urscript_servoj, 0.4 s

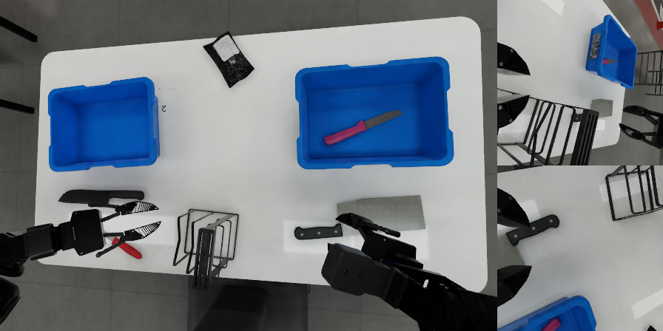R joints 9 -74 11 -128 -20 43 47, 341 -280 155, 15 40 -90, 95 -31 3, 47. L joints 0 50 -21 -120 18 27 -48, 363 96 173, 18 -81 -56, -97 -23 2, 24. Camera 450 -200 702, 4 18 -98, 1 -98 -18
servoj([0.1576, -1.2923, 0.1882, -2.2376, -0.3419, 0.7523, 0.8176]) # right
rq_move(129) # right
servoj([-0.0064, 0.8707, -0.3603, -2.0978, 0.3167, 0.4751, -0.8380]) # left
rq_move(189) # left

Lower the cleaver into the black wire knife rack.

servoj([-0.2330, -1.1881, 0.6537, -2.2123, 0.1149, 0.8390, 1.1226]) # right
rq_move(131) # right
servoj([-0.3026, 0.8240, -0.6283, -2.0083, 0.1184, 0.5188, -1.0619]) # left
rq_move(190) # left
